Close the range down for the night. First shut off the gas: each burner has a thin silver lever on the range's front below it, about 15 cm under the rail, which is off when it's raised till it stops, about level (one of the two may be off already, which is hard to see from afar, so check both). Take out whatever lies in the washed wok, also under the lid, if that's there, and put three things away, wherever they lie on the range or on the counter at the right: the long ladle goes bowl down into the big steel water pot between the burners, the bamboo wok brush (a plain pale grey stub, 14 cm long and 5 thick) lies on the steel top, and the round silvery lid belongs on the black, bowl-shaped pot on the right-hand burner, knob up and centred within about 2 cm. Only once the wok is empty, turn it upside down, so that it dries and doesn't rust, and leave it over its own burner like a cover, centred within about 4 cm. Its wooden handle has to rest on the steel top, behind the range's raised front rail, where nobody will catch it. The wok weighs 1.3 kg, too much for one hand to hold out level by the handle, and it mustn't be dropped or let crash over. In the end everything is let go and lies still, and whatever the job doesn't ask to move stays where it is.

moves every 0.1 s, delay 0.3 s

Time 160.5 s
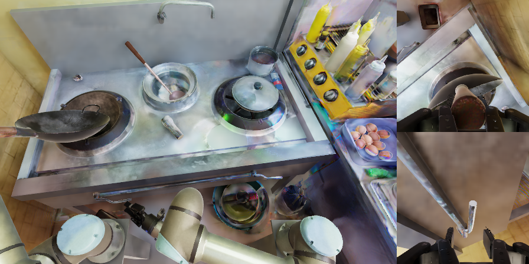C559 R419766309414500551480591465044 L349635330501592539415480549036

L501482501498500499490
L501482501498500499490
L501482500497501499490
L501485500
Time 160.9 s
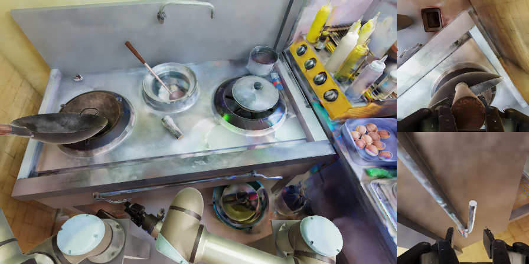C559 R419766309414500551480591465044 L349629330501593536415482550036

L501485500498501500490
L501485500
L501482500497500500490
L501482500
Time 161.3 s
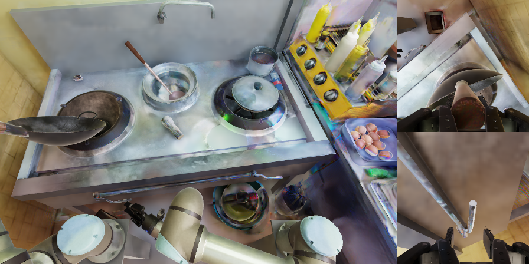C559 R419766309414500551480591465044 L349624329503594533415485551036

L501482501497500499490
L501482501498500499490
L501482501497500499490
L501485500
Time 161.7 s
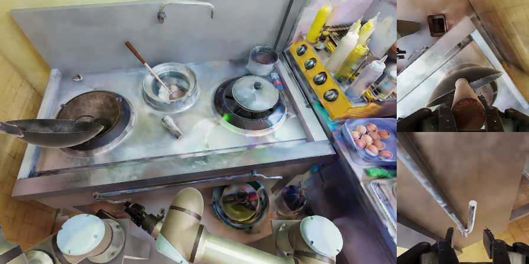C559 R419766309414500551480591465044 L350618329503595530415486551036

L500485500497501500490
L501485500497501500490
L501482500496501500490
L501483500496500500490
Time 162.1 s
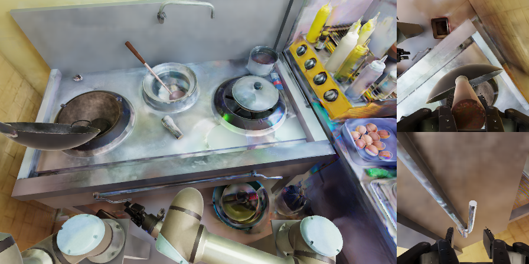C559 R419766309414500551480591465044 L350613329503596527415489552036

L500482500496500501490
L500482500496500501490
L501482500497500501490
L501486500497500500490
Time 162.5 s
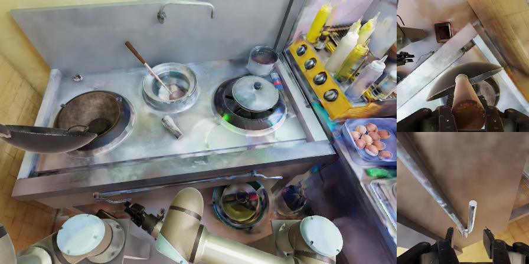C559 R419766309414500551480591465044 L350607329503598522415491553036

L501486500497500500490
L500485500496500500490
L500482500495500501490
L500482500495500501490
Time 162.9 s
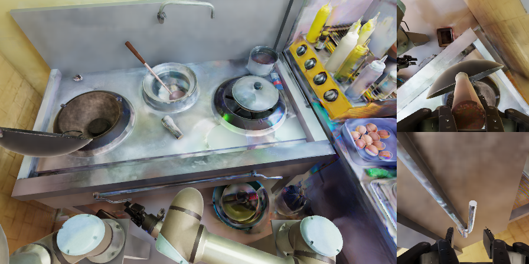C559 R419766309414500551480591465044 L350601329502598518415493553036

L500482500495500501490
L500483500495500501490
L500483500495500501490
L501486499496501501490
